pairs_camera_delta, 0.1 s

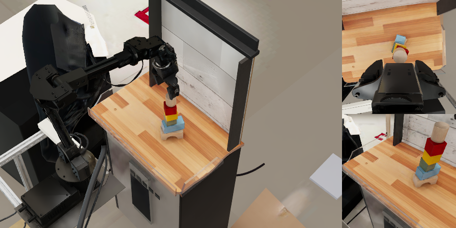R -10 -70 1385, 13 57 81, 56 63 -54, 56. Camera 1241, 0 -63 -77

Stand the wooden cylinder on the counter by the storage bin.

position x=+5 y=+2 z=+1 rotation rx=+0.9 ry=+0.2 rz=-0.5
